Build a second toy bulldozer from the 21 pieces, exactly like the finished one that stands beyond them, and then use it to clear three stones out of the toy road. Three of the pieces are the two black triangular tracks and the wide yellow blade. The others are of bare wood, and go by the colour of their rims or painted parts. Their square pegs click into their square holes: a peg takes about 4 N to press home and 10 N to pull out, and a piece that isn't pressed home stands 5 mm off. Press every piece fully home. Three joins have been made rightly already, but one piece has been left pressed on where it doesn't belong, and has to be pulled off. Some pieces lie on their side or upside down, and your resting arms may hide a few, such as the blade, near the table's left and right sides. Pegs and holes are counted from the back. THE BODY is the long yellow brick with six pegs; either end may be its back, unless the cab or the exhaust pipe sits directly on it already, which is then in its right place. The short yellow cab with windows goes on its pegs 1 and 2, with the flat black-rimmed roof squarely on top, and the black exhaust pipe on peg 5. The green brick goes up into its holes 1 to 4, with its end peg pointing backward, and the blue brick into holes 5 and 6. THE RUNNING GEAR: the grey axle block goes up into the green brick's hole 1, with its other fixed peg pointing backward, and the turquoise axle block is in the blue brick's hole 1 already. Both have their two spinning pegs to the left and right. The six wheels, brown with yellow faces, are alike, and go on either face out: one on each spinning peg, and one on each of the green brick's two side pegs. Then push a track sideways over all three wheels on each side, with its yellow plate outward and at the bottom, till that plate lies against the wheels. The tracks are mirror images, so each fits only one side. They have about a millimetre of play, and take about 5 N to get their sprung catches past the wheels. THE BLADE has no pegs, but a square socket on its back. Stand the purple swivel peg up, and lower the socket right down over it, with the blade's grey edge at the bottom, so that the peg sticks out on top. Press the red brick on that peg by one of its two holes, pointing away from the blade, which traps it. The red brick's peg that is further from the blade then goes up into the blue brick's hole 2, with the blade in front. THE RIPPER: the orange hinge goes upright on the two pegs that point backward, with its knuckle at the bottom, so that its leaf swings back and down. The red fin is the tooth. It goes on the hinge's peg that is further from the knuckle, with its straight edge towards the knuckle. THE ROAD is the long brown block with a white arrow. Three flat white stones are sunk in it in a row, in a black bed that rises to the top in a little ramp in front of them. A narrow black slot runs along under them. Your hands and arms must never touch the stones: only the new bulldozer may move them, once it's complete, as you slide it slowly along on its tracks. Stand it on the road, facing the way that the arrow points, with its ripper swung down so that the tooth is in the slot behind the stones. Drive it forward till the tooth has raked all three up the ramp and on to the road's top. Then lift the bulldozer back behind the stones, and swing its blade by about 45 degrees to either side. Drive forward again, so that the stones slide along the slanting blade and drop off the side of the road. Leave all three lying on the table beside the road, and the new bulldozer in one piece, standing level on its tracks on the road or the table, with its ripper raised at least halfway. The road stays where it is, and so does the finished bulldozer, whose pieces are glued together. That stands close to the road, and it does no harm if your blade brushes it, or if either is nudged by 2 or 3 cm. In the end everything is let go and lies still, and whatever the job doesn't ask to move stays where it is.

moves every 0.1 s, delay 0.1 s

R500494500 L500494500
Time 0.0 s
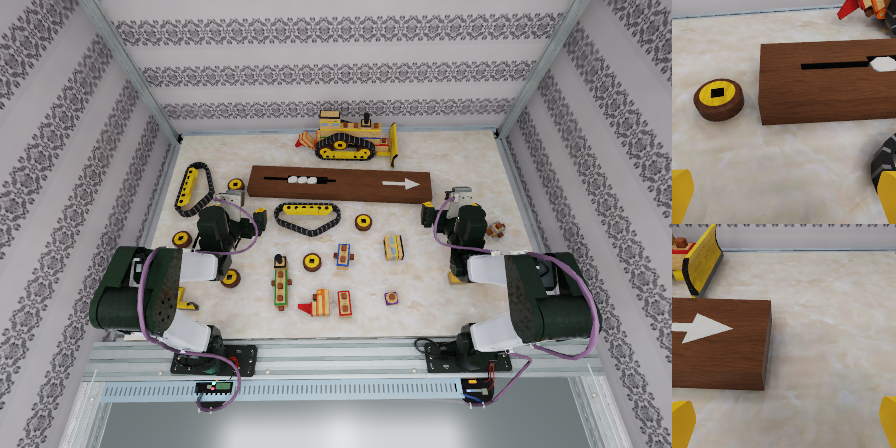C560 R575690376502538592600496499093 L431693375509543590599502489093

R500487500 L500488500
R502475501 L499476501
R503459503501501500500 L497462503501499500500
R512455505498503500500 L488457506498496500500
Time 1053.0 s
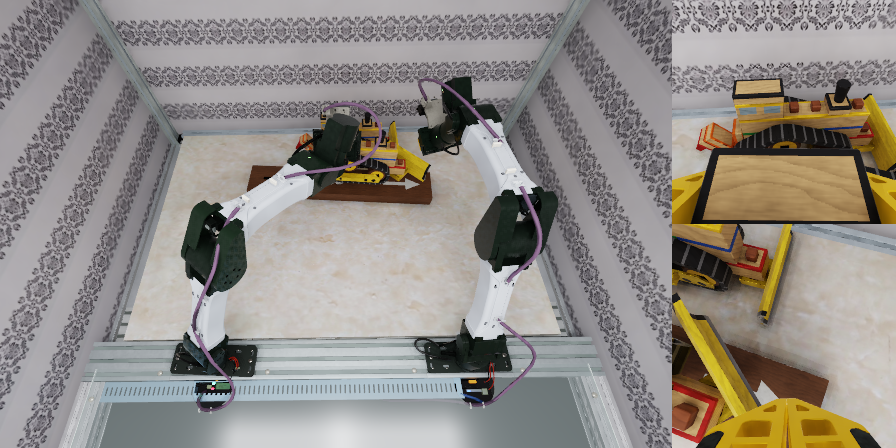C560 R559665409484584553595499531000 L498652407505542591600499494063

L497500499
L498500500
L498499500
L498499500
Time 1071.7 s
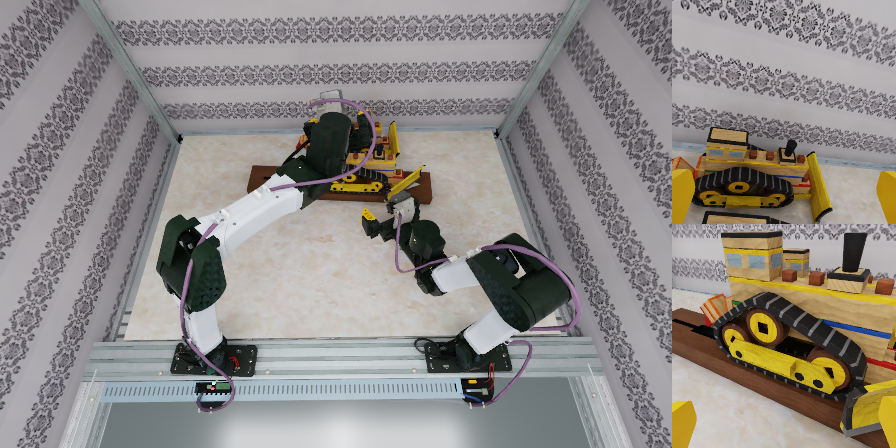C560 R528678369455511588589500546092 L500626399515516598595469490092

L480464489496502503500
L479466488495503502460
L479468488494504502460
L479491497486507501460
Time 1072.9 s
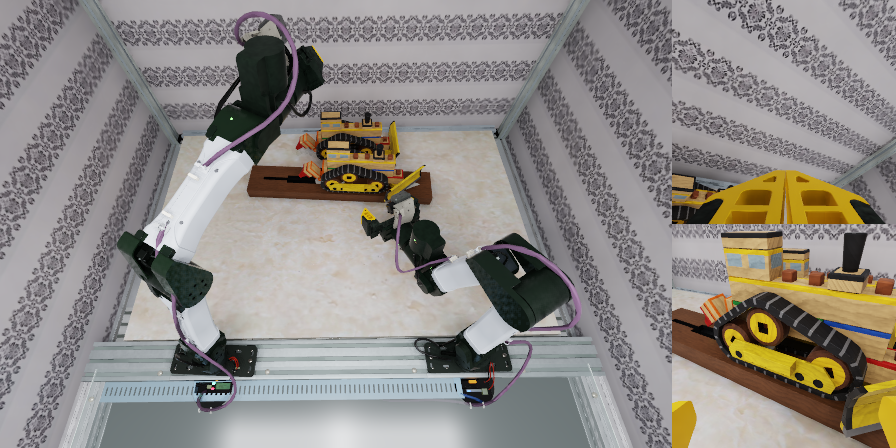C560 R528678369455511588589500546092 L486596402533511594576438480000

L498579507471506510500
L497576508473504511500
L498573505475503513500
L500580504474503513500
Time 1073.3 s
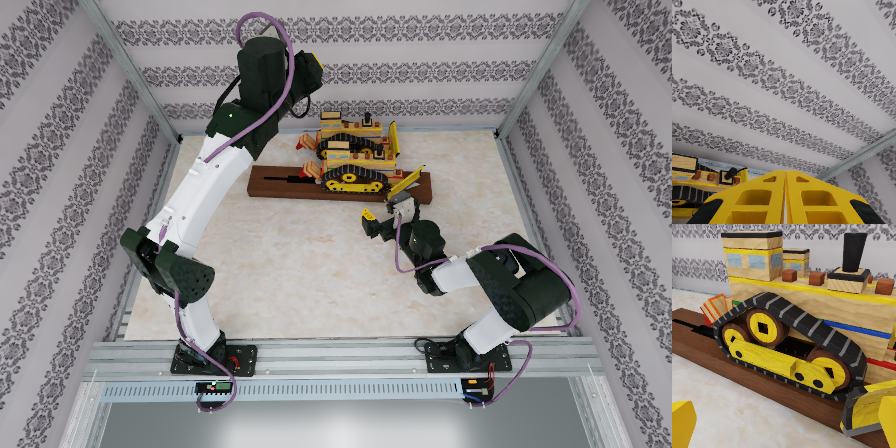C560 R528678369455511588589500546092 L486603404537519591574435484000

L499583504473504513500
L497578504475503513500
L496574503476502514500
L496581502475502515500
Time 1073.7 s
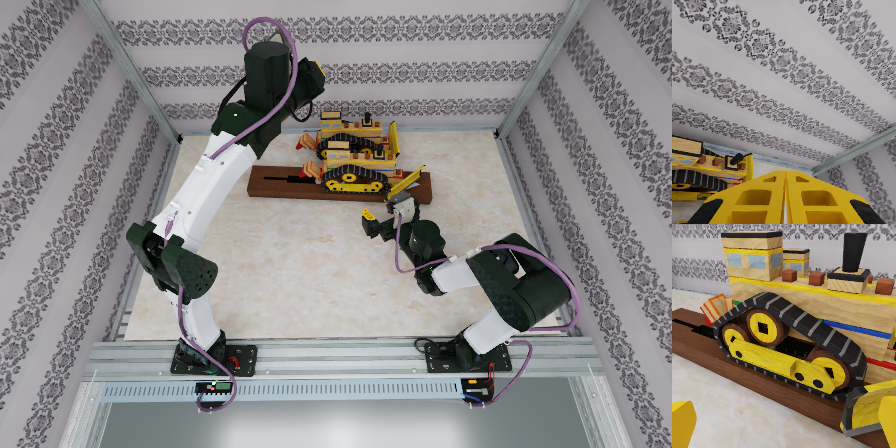C560 R528678369455511588589500546092 L487608406538525589574434487000

L496574499477502514500
L495584501474502515500
L494581500475502515500
L493578499476502515500
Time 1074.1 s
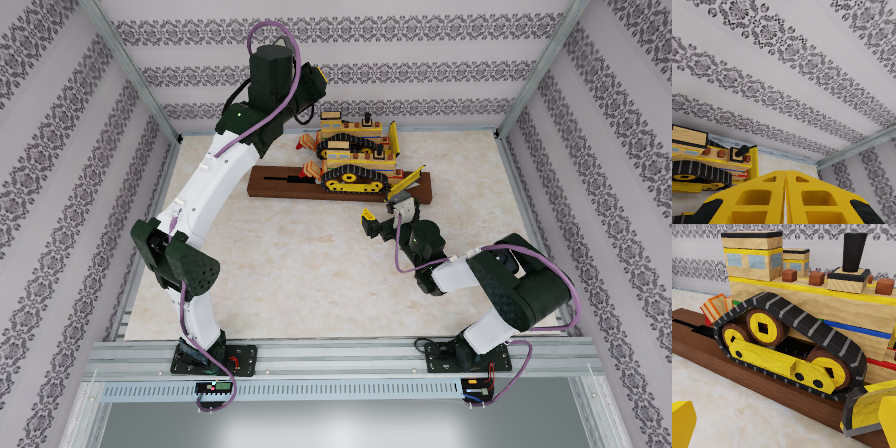C560 R528678369455511588589500546092 L488613407539529587574434489000

L493584498475502515500
L493577496476502514500
L493576496477502514500
L492587497474502515500
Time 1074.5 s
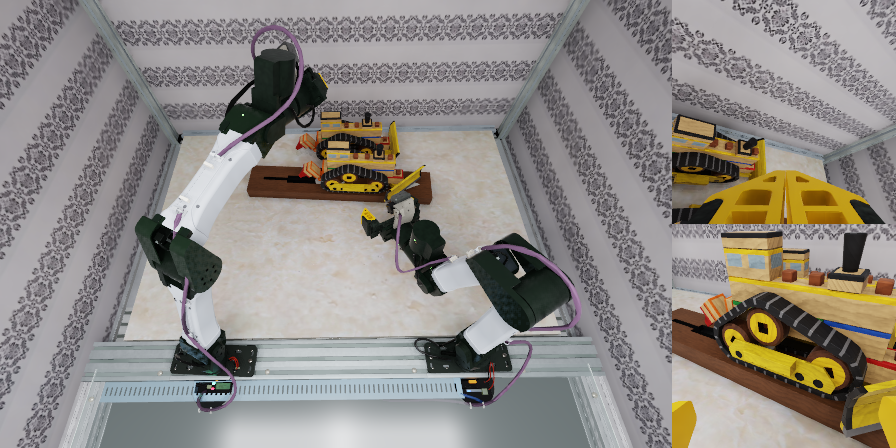C560 R528678369455511588589500546092 L488616408539532586574434491000

L492584496474502515500
L492581495475502514500
L492575493477502514500
L491584493474502514500
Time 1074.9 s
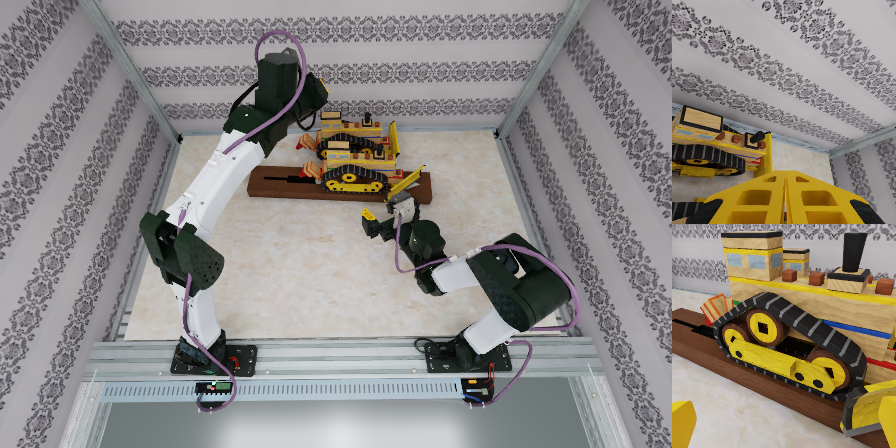C560 R528678369455511588589500546092 L488622409539536585575434494000

L491580493475502514500
L490577493476502514500
L490573491477501514500
L490582491475502515500
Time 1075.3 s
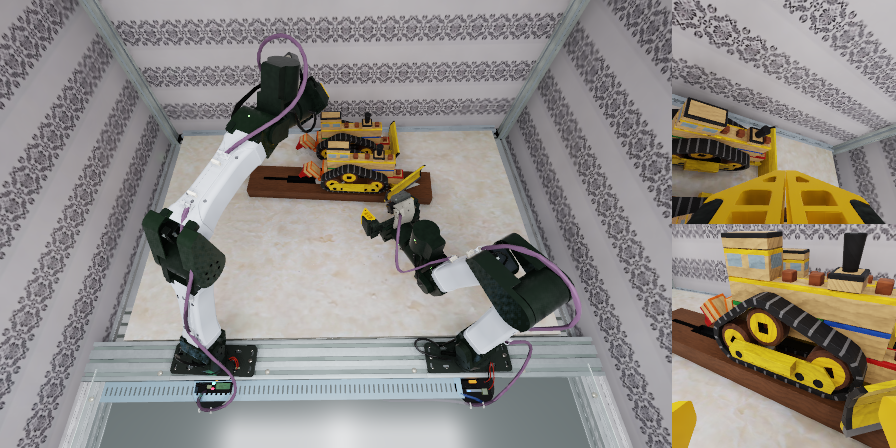C560 R528678369455511588589500546092 L488625410539539584575434495000

L490580491475502515500
L490579490476502515500
L490575489477502514500
L488584488474502514500
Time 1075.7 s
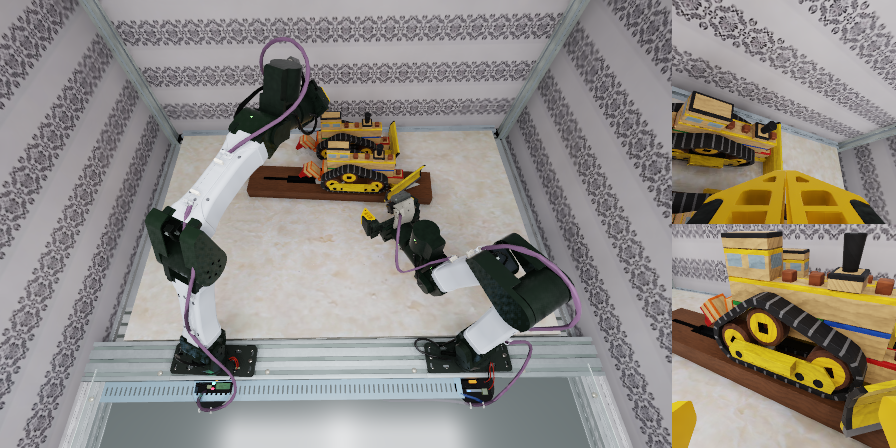C560 R528678369455511588589500546092 L488629411539542582576435497000

L488579489475502514500
L488575489476502514500
L489571488477502514500
L488583487474502514500
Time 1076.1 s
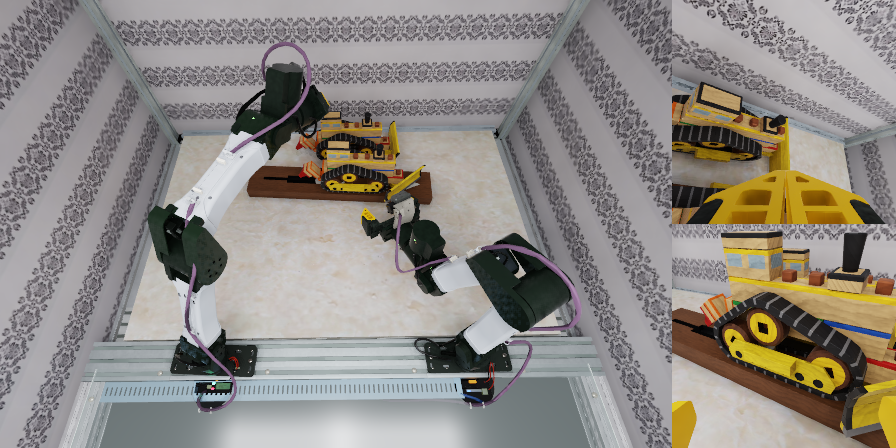C560 R528678369455511588589500546092 L488632411539545581576435499000

L488580487474502514500
L488579486475502514500
L488574485476502514500
L487580484474502514500
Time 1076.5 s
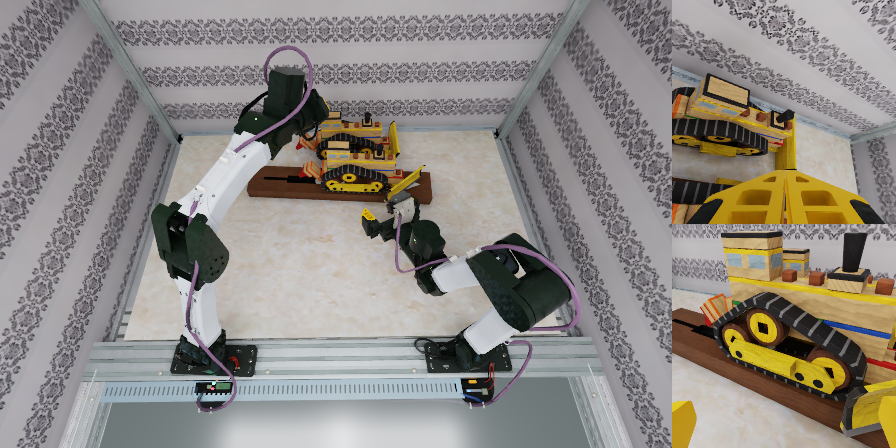C560 R528678369455511588589500546092 L488636412538547579577436501000

L487577485475502513500
L487576485475502514500
L487573484476502514500
L486584482473502514500
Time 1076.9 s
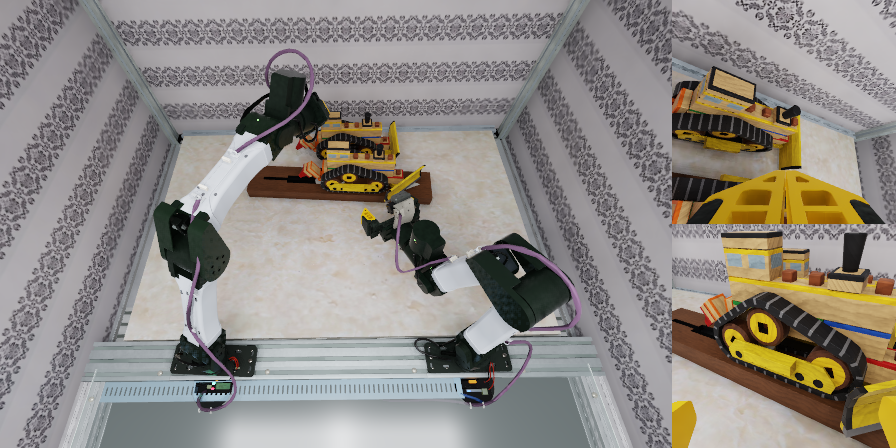C560 R528678369455511588589500546092 L488640412538550578577436503000

L486580481474502513500
L486578481474502513500
L486572482476502513500
L485581481473502514500
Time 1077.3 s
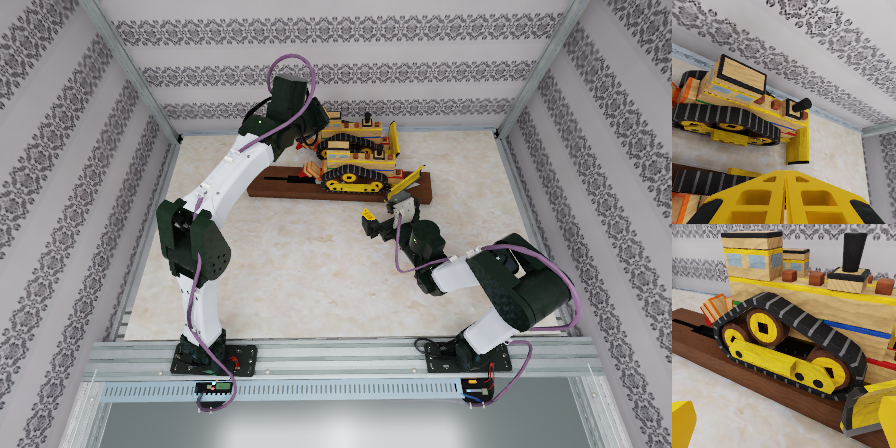C560 R528678369455511588589500546092 L488644412538553576577436506000

L485579481474502514500
L485577480474502514500
L485571479476502513500
L484578477474502513500
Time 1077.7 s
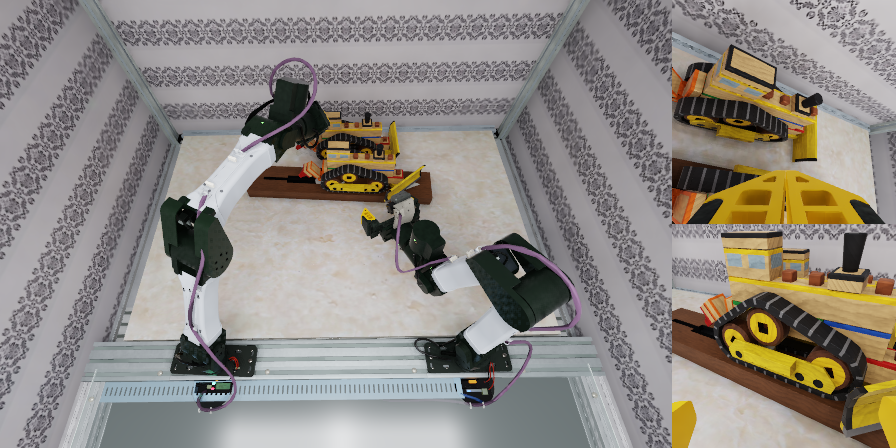C560 R528678369455511588589500546092 L488648412537556574578438508000

L484576478474502513500
L484572478475502513500
L483577478474502513500
L484574477475503513500
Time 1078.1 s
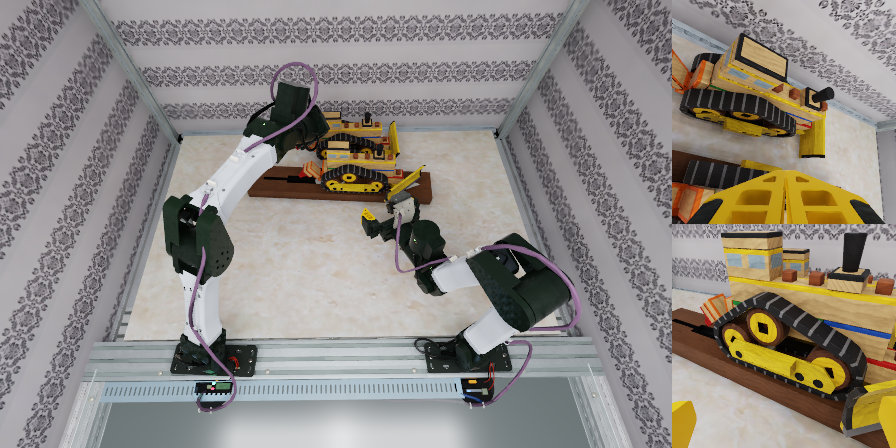C560 R528678369455511588589500546092 L488651412537558572578438510000

L484571476476503513500
L484568476477503513500
L484573476476502513500
L484570476476502512500
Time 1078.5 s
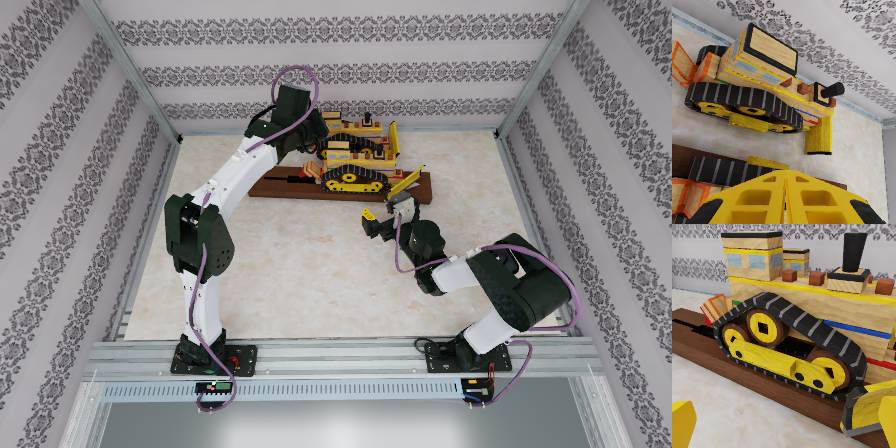C560 R528678369455511588589500546092 L487655412537561571578439512000

L484567477477502512500
L484571477476502512500
L484568477477502512500
L484568477477503512500
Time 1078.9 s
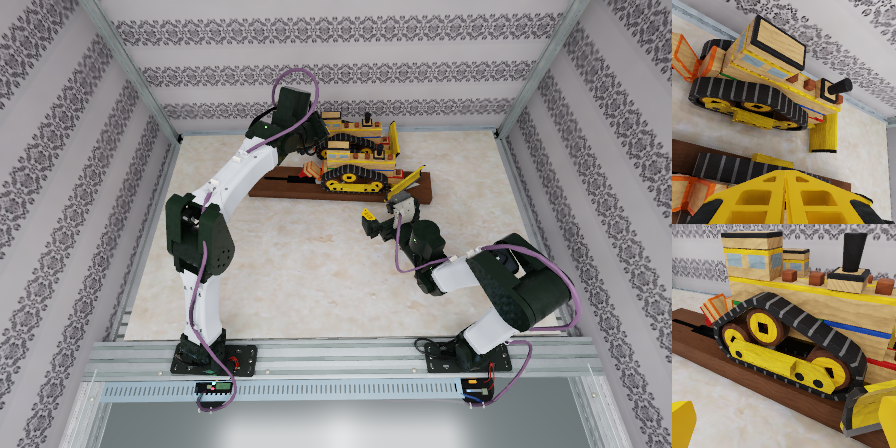C560 R528678369454511588589500546092 L487657412536562569578439513000

L484570476477503512500
L484567476478503512500
L484567476478502512500
L485566478479502511500
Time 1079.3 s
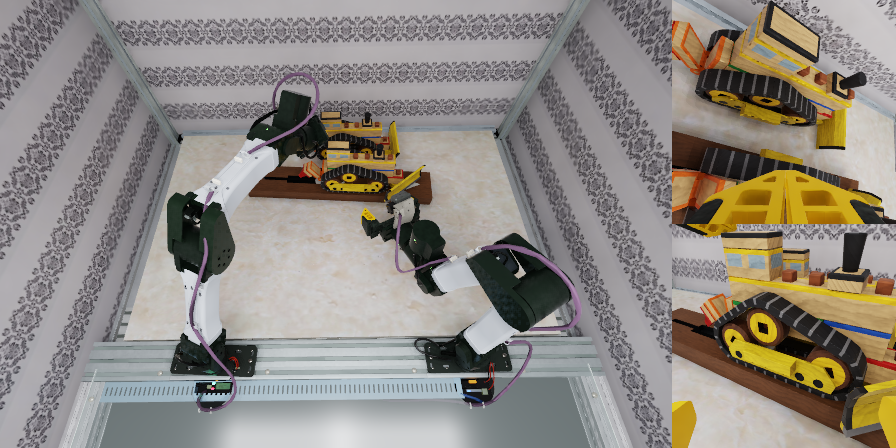C560 R528678369454511588589500546092 L487660411536564568579440515000

L486565479480502511500
L486566479480503511500
L486566480481503511500
L486565480481503511500
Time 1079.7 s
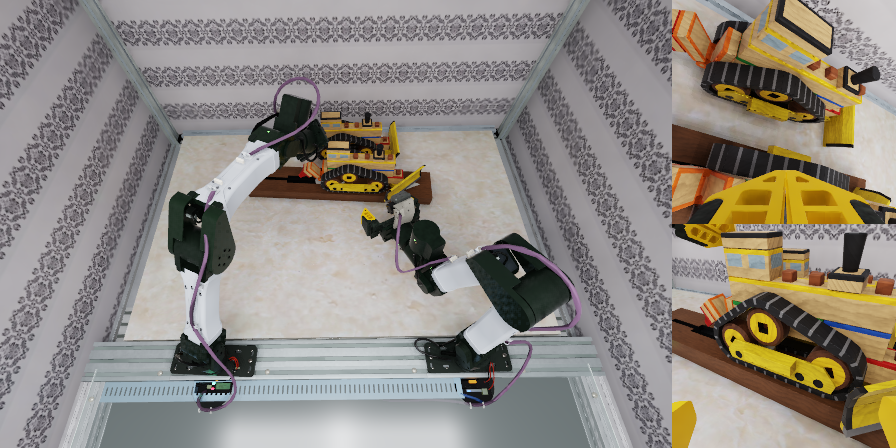C560 R528678369454511588589500546092 L486664411536566567579441516000

L486565480481503511500
L487564478481503511500
L487563478481503511500
L487563477480503511500
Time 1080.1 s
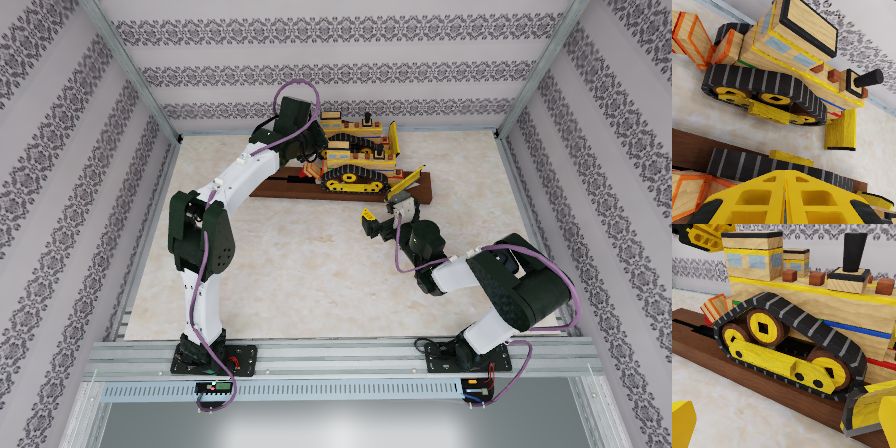C560 R528678369454511588589500546092 L486665412536564568579440516000

L488562475479503512500
L488562475479503512500
L488562475479503512500
L488562475479503512500
L488561475479503512500
L488562475479503512500
L488560475480503511500
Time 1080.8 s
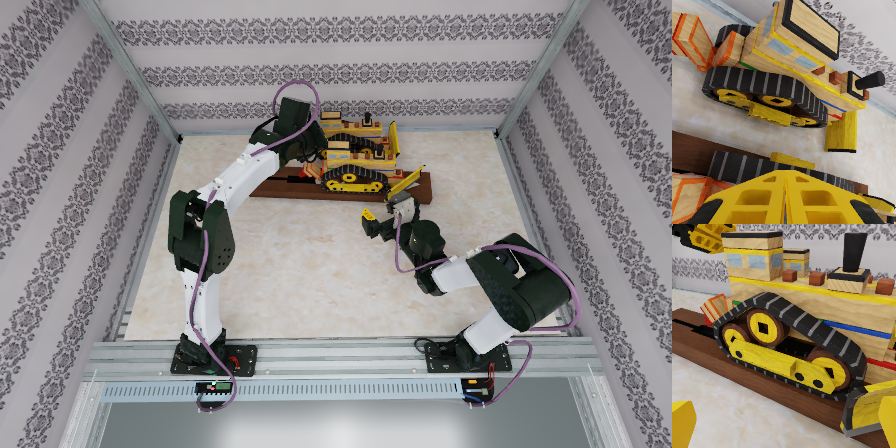C560 R528678369454511588589500546092 L486665412535564568578440516000

L489559474480504511500
L490558474480504511500
L490557473480504511500
L491556473480504511500
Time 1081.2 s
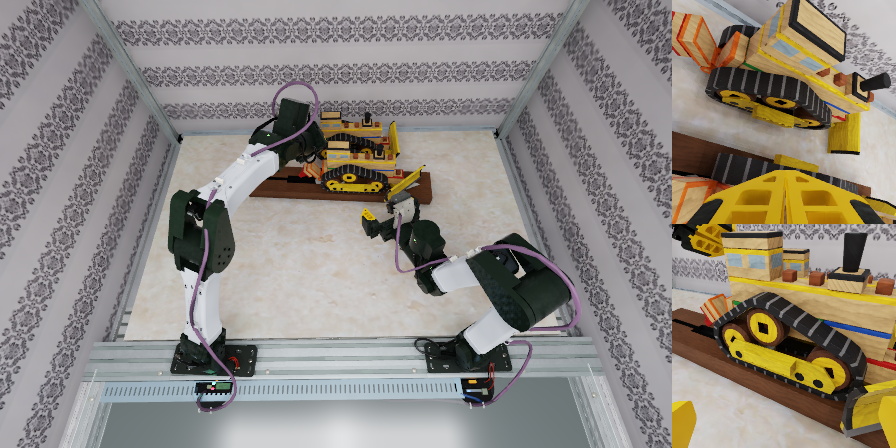C560 R528678369454511588589500546092 L485666413535564568578440516000

L491556473480504511500
L491556473480504511500
L491556473480504511500
L491556473480504511500
L491554473480504511500
L491544475482503510500
L492517480488502506500
L493497485494501504500
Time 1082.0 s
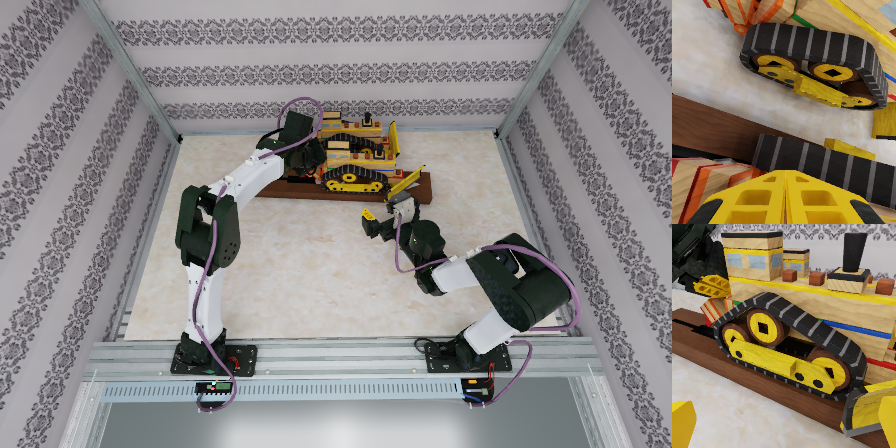C560 R528678369454511588589500546092 L484681410532575558583448521000

L494494486495501503500
L495494485495501503500
L494494485494500503500
L494494485494500503500
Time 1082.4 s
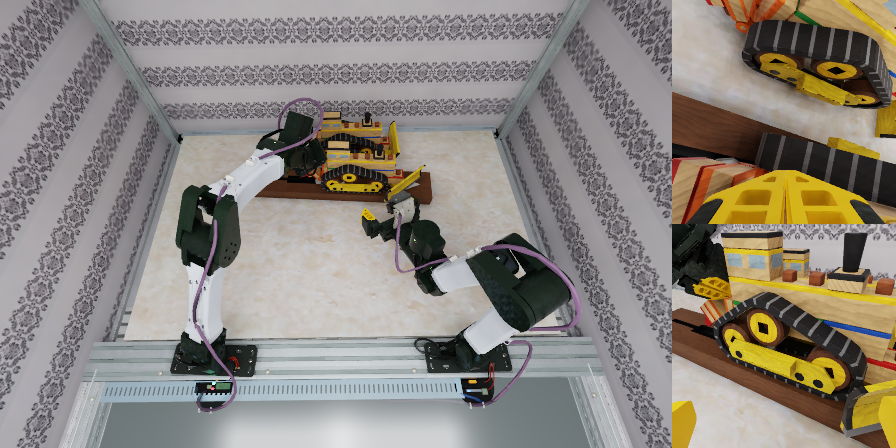C560 R528678369454511588589500546093 L484682410532575558583449521000

L494494486494500503500
L493494486494500503500
L494494486495500503500
L494494486494500503500
L494494486494500503500
L493494486495500503500
L493494486495500503500
L493494486494500503500
L493494486494500503500
L494494486494500503500
L494494485494500503500
L494494485494500503500
L494494486494500503500
L494494486495500503500
L494494486494500503500
L493494486494500503500
L493494486495500503500
L494494486494500503500
L494494486494500503500
L493494486495500503500
L494494486494500503500
L494494486494500503500
L494494486494500503500
L493494486495500503500
L493494486495500503500
L494495486494500503500
L494495486494500503500
L494494486495500503500
L493494486495500503500
L493494486494500503500
L493494486495500503500
L494494486495500503500
L494494486494500503500
L493495486494500503500
L493494486495500503500
L494494486495500503500
L494501484494502502500
L493508482492503502500
L489511481492503502500
L487513480491503502500
L483516482491502503500
L480517484491500504500
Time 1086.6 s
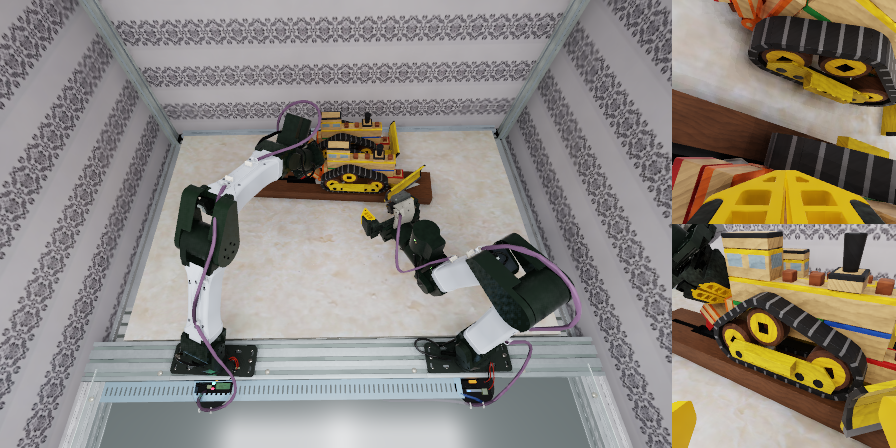C560 R528678369454511588589500546093 L482684409533576557583449520000

L479517485491499504500
L479517485492499504500
L480515487493499503500
L480513489494499503500
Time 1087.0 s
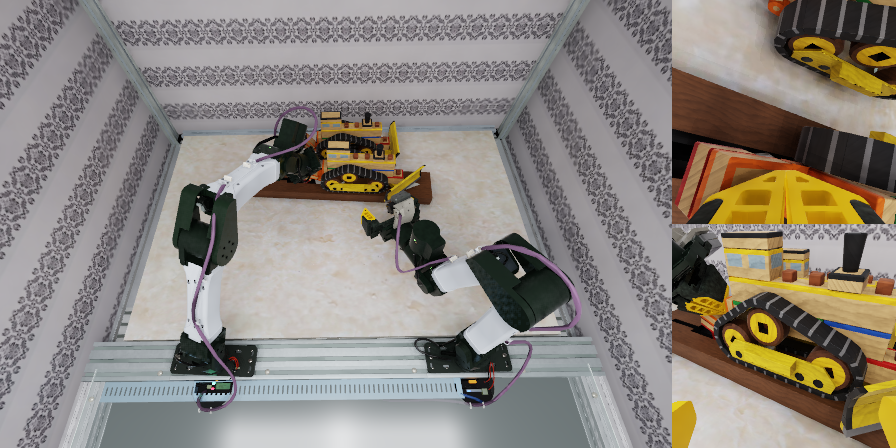C560 R528678369454511588589500546093 L479689407532579553584451522000

L483506491496499502500
L484506492496499503500
L483507492496498503500
L482508491496498503500
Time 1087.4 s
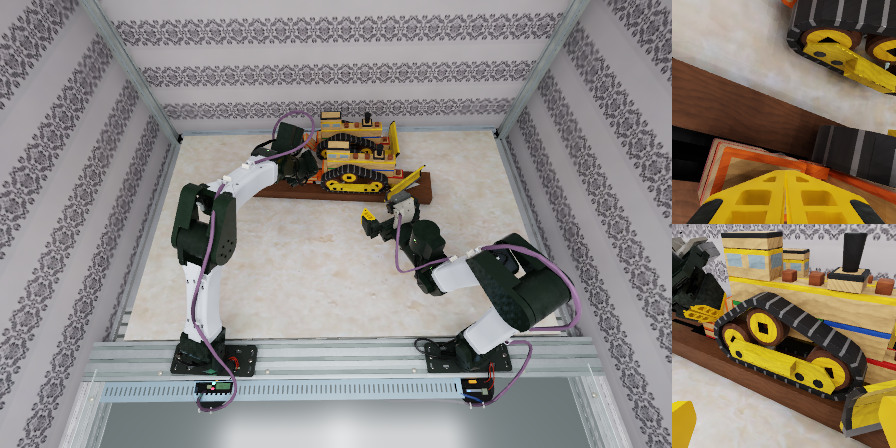C560 R528678369454511588589500546093 L478692407533579552584450522000

L482511491495498504500
L481513490495498504500
L480516490494497505500
L480516489494497505500
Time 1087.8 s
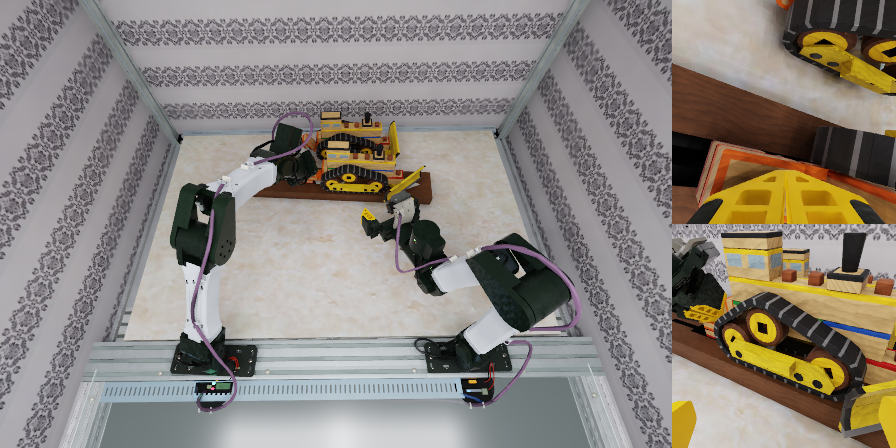C560 R528678369454511588589500546093 L478692407535577553583448520000

L480515489493497506500
L480515488492497506500
L480515487492496506500
L480515487492496506500
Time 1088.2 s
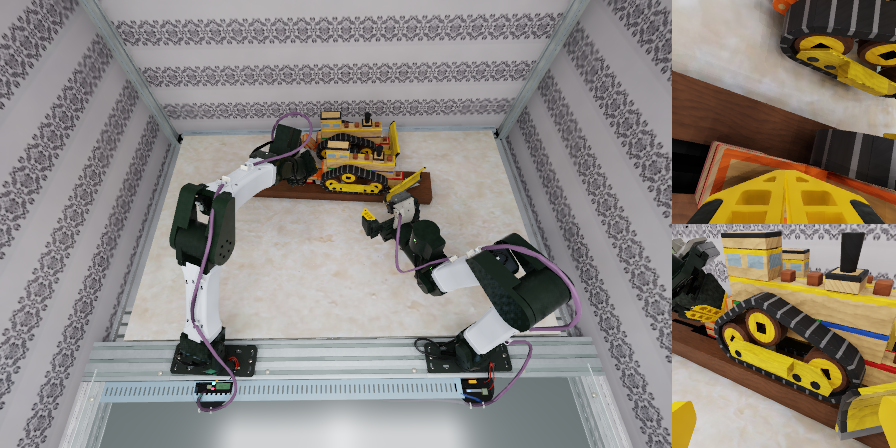C560 R528678369454511588589500546093 L478692408536576555583448518000

L480516487492496506500
L480515487492496506500
L480515487491496506500
L480515486491496506500
L480515486491496506500
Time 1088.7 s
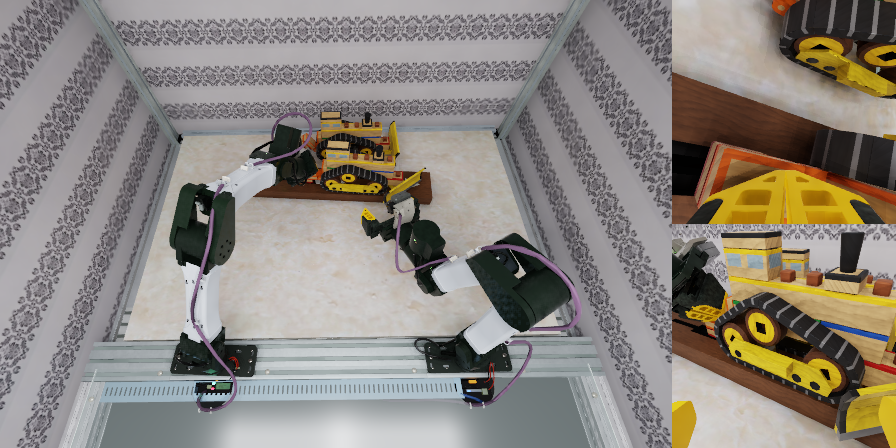C560 R528678369454511588589500546093 L478692408536575555583447518000

L480515486491496506500
L480515486491496506500
L490507493496498503500
L500500499500501500500
L499492499
L498485498
L498469498
L498453498500500501500
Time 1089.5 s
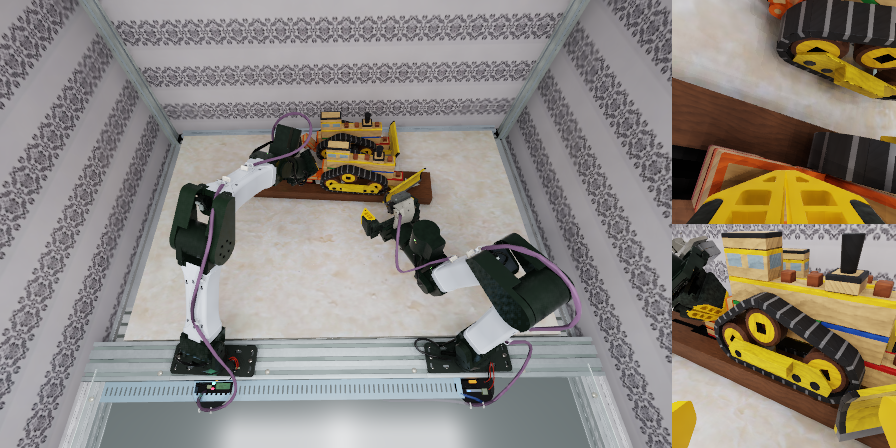C560 R528678369454511588589500546093 L478691409536575555583447517000

L501435500506500501500
L503426497510501501500
L503418493513501502500
L500426493512500502500
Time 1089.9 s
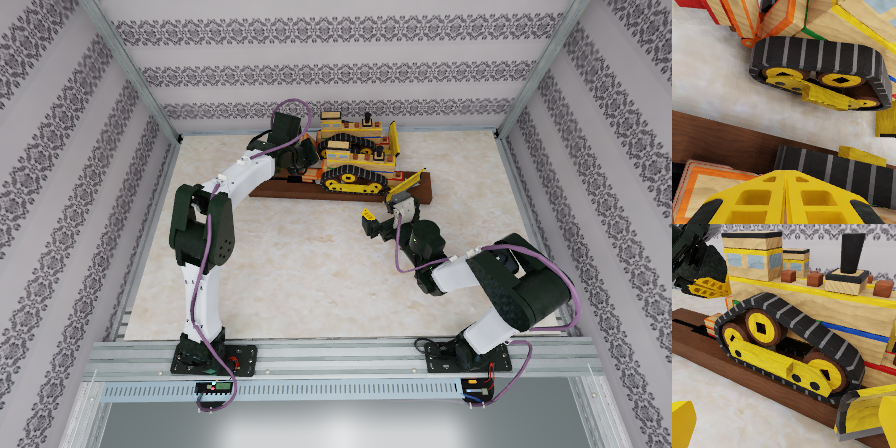C560 R528678369454511588589500546093 L480680412537571559583445513000

L503415493516500501500
L502411491518499501500
L500426491514498501500
L500418490517498501500
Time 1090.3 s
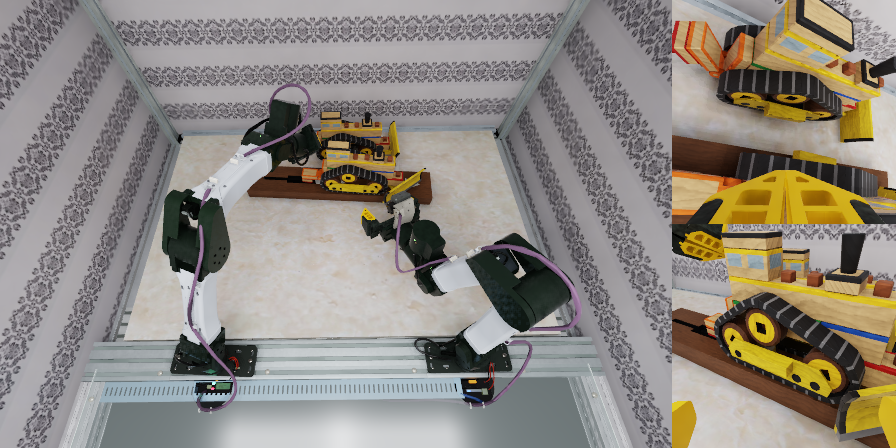C560 R528678369454511588589500546093 L482664412539563567583444505000

L499411489519498501500
L497422489516498501500
L498413487519498500500
L495428488515497500540
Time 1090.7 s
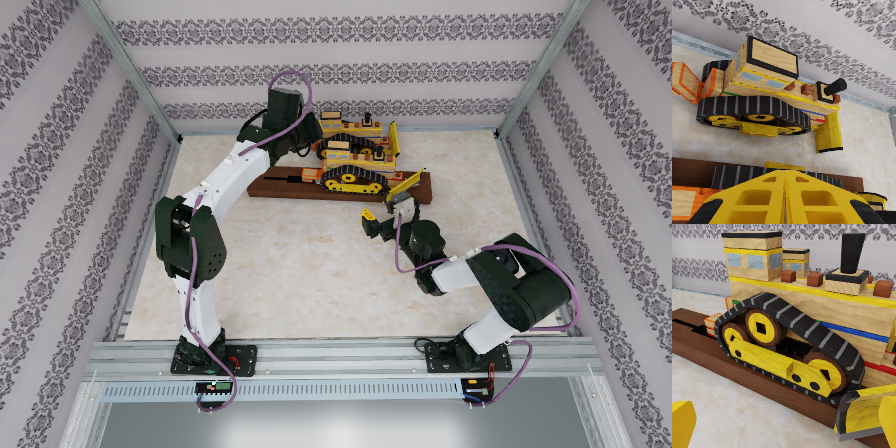C560 R528678369454511588589500546093 L484651412539555574583444498000

L500429482515497505540
L505427477516496509540
L510436471514496516540
L509447465511496521540
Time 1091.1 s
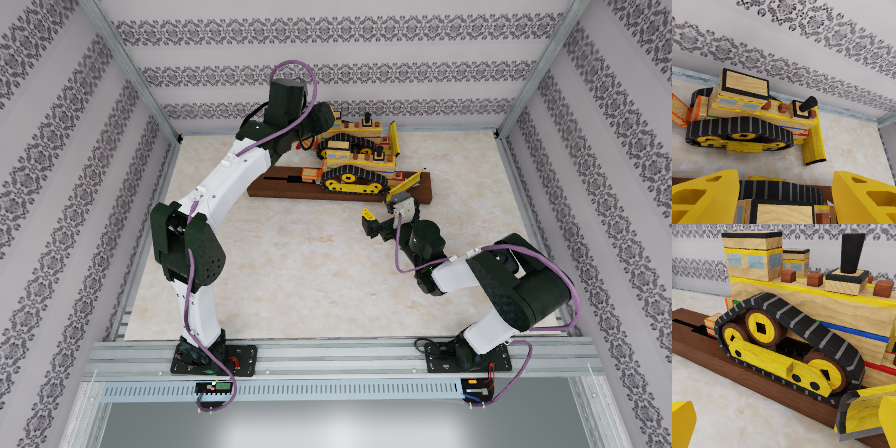C560 R528678369454511588589500546093 L488641410537549579585449492057

L502459464507495524526
L495469464505494527510
L492478466505493528500
L493488467505493529500
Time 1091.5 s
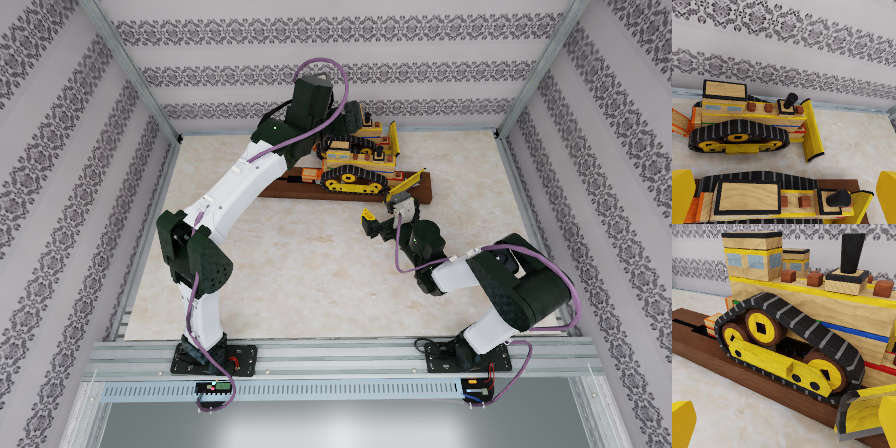C560 R528678369454511588589500546093 L497633402528549582594467487092

L492505474505493524500
L491517481506494519500
L487520487506494513500
L486513489509494508500
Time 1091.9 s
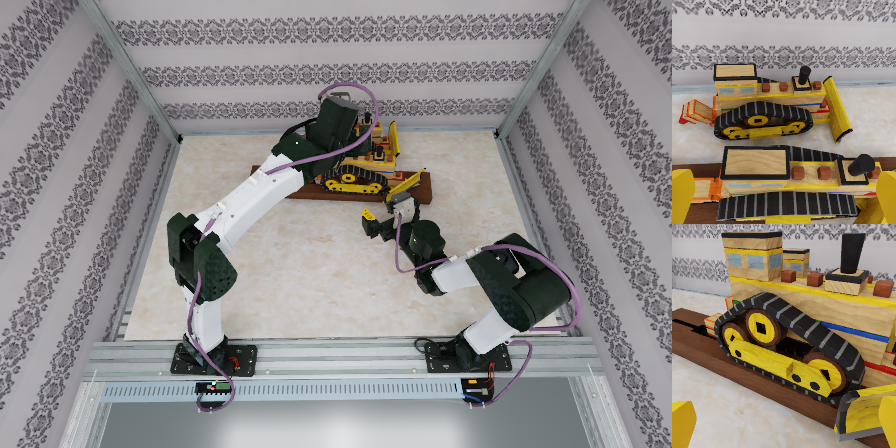C560 R528678369454511588589500546093 L500647395514556582599493488092

L489499489513495503500
L491489489514495500500
L492486490515496499500
L491485492514496498500
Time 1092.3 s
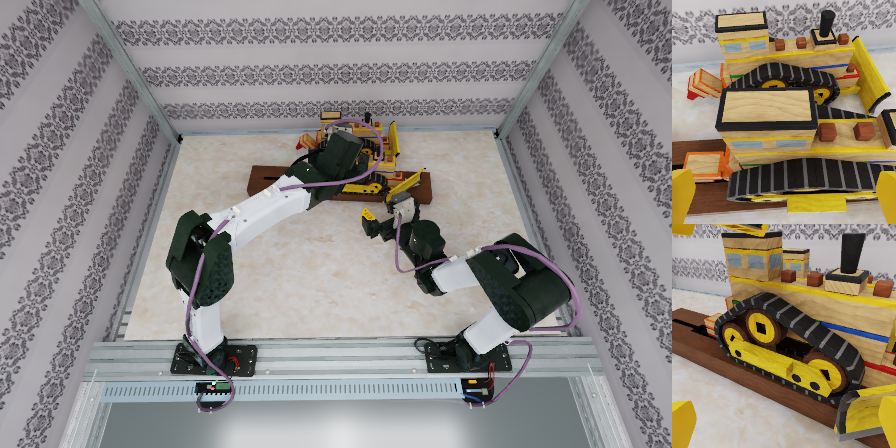C560 R528678369454511588589500546093 L500661392510554584599500488092

L489486492513496498500
L490483494512496498500
L492475501511496497500
L494469506510496497500
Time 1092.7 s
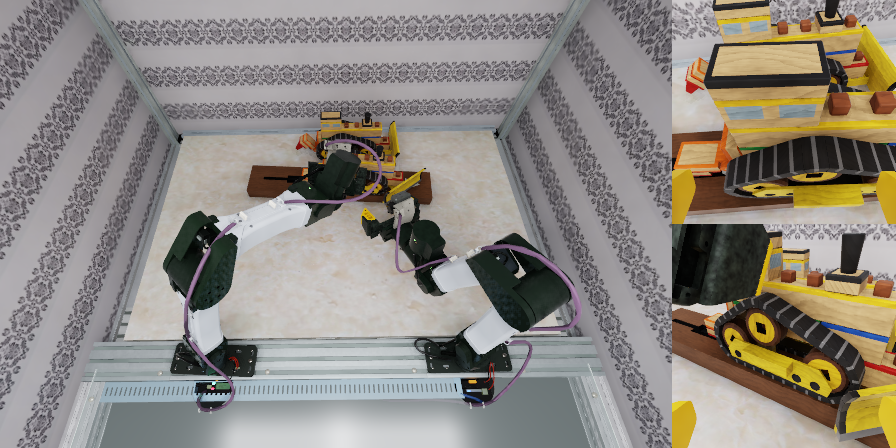C560 R528678369454511588589500546093 L499668391509550586599502488092

L494468509509496496500
L493473509507496498500
L493477509505496499500
L493481510504496499500
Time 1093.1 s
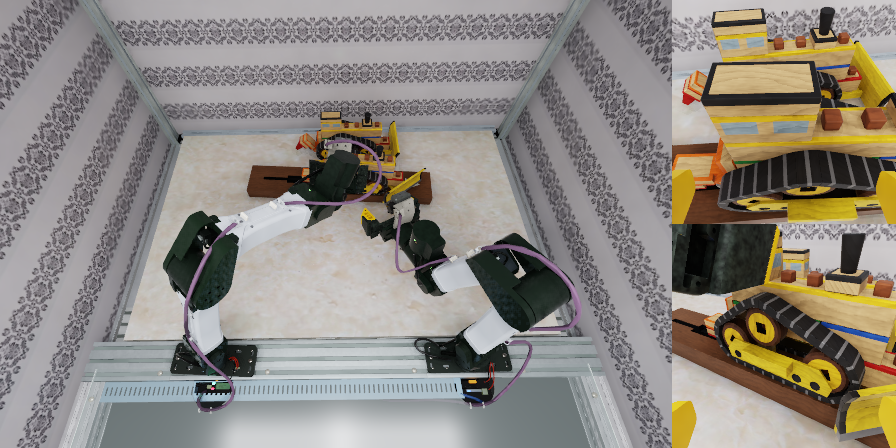C560 R528678369454511588589500546093 L500665392511546588599500487092

L493483512504496499500
L493485513504496499500
L492486511503496500500
L493485508503496500500
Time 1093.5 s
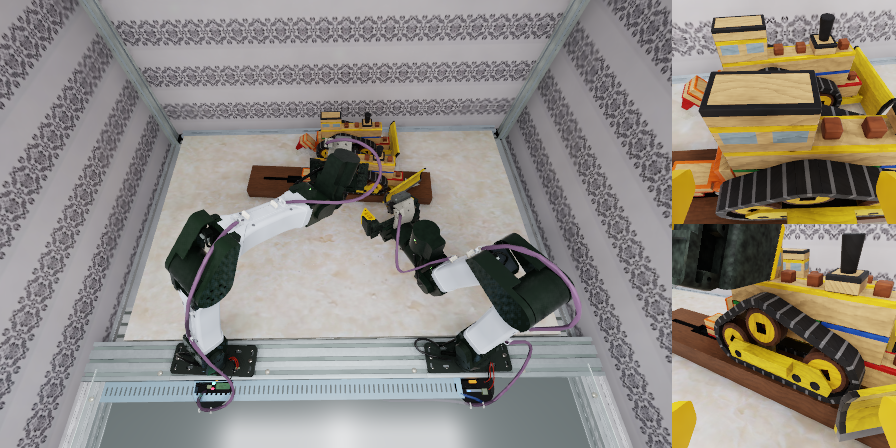C560 R528678369454511588589500546093 L500665394511545589599500488092

L493482507503496499500
L493482506503496499500
L493482506503496499500
L493483506503496499500
